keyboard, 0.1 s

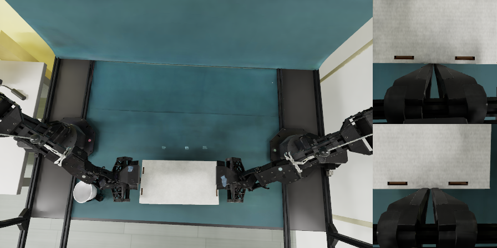R 131 929 8, -49 87 -7, 2 9 100, 0. L -176 928 11, 53 84 -7, 1 -9 -100, 0. Camera 1026, 0 97 24, 100 0 0

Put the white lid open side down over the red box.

R> f2 s1 i1 L> f2 s1 i1
